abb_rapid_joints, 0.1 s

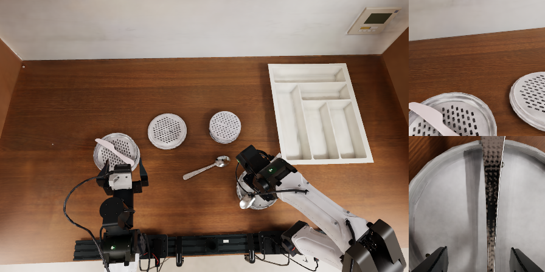R joints 35 74 43 -56 10 79, 183 -157 88, 13 -11 -99, -71 -71 -1, 41. L joints 2 4 1 -7 -3 8, 245 270 168, 98 10 -19, 8 -99 -13, 93. Camera 35 45 931, 36 -3 -93, -3 -100 2
T_ROB_R: MoveAbsJ [34.7,74.4,43.3,-56.0,10.2,79.3], vmax, fine, tool0;
T_ROB_R: g_MoveTo 40.9;
T_ROB_L: MoveAbsJ [2.2,3.8,0.9,-6.6,-2.9,7.5], vmax, fine, tool0;
T_ROB_L: g_MoveTo 93.2;

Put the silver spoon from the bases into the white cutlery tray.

T_ROB_R: MoveAbsJ [33.7,75.0,40.0,-53.5,9.8,78.3], vmax, fine, tool0;
T_ROB_R: g_MoveTo 40.1;
